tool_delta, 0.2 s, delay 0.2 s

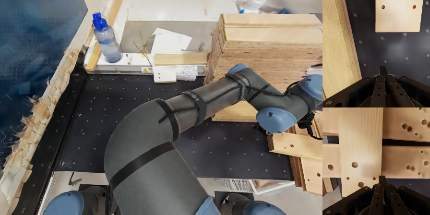R 815 623 176, -6 100 4, 16 -3 99, 0. L 419 622 239, 4 100 2, -17 2 -99, 0. Camera 742, -1 87 49, 100 1 0

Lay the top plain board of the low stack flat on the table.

R522518501499499499499 L478489498501500498500
